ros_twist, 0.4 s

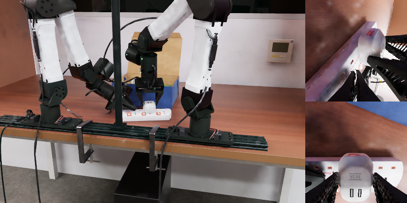R 171 -54 56, 22 4 -97, 29 -96 3, 46. L 149 2 40, -4 -88 -47, -2 -47 88, 0. Camera -749 -257 367, 93 19 -31, 20 -98 1

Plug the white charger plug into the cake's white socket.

right_twist: {linear: {x: 0.005, y: -0.003, z: 0.000}, angular: {x: -0.05, y: -0.04, z: -0.02}}
right_gripper: {position: 0.000}
left_twist: {linear: {x: -0.001, y: -0.009, z: -0.009}, angular: {x: 0.00, y: -0.01, z: 0.00}}
left_gripper: {position: 0.000}
